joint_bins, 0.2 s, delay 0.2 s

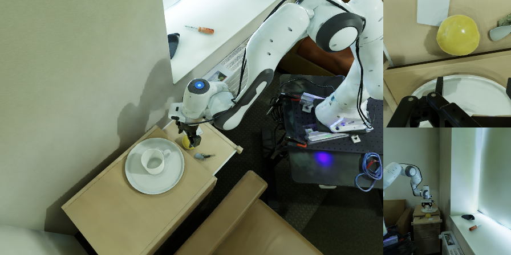R joints -3 42 17 -105 -13 154 -20, 660 180 279, 13 12 -98, -64 77 1, 79. Camera 602 620 1266, 3 -45 -89, -100 -8 0

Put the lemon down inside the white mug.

127 128 126 124 127 132 127 254
